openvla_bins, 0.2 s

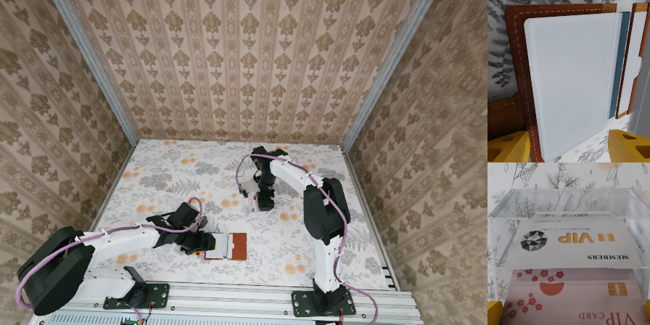R 71 146 881, -13 65 74, -12 -76 64, 85. L -133 317 791, 55 56 62, 83 -35 -43, 47. Camera 837, 1 -65 -76

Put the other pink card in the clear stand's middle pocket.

128 129 128 128 128 128 226 128 128 128 128 128 128 131
